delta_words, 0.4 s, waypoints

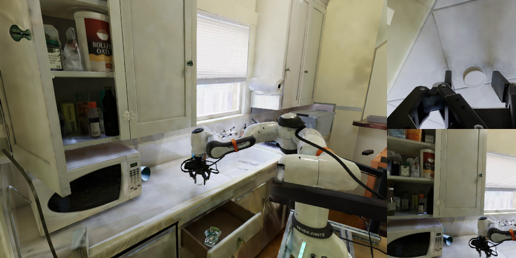R 41 611 1125, 5 99 14, -95 1 31, 55. Camera 632, 0 24 97, 100 0 0

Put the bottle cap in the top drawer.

R left 3 down 1 away 1 cw 1 tipleft 1 close 54
